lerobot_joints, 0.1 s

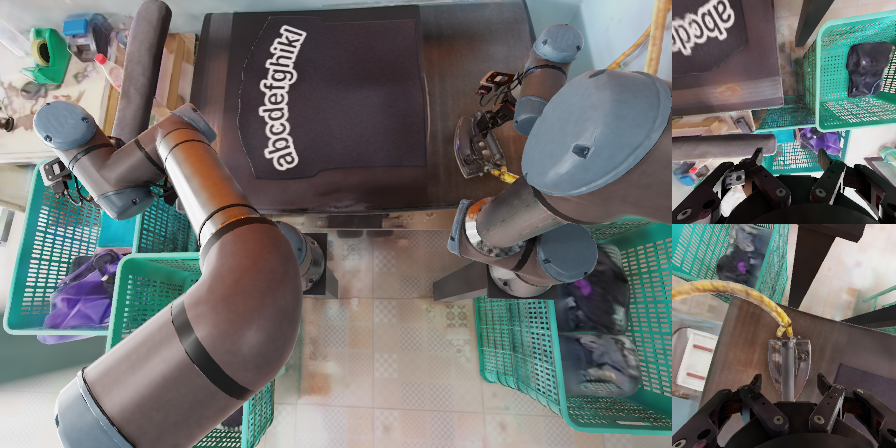R joints 72 -92 142 -139 -90 -34, 359 -254 152, 0 0 -100, -29 96 0, 87. L joints 130 -111 137 -134 -75 -41, 159 674 302, 6 39 -92, -99 11 -2, 88. Camera -134 98 1036, 25 8 -96, 2 -100 -8
{"right_j1.pos": 72.4, "right_j2.pos": -92.5, "right_j3.pos": 142.1, "right_j4.pos": -139.1, "right_j5.pos": -89.9, "right_j6.pos": -34.2, "right_grip.pos": 99, "left_j1.pos": 129.9, "left_j2.pos": -110.6, "left_j3.pos": 137.0, "left_j4.pos": -133.6, "left_j5.pos": -75.2, "left_j6.pos": -41.1, "left_grip.pos": 100}

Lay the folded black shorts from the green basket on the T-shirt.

{"right_j1.pos": 72.4, "right_j2.pos": -92.5, "right_j3.pos": 142.1, "right_j4.pos": -139.1, "right_j5.pos": -89.9, "right_j6.pos": -34.2, "right_grip.pos": 99, "left_j1.pos": 144.0, "left_j2.pos": -106.8, "left_j3.pos": 143.1, "left_j4.pos": -141.0, "left_j5.pos": -73.7, "left_j6.pos": -47.5, "left_grip.pos": 100}
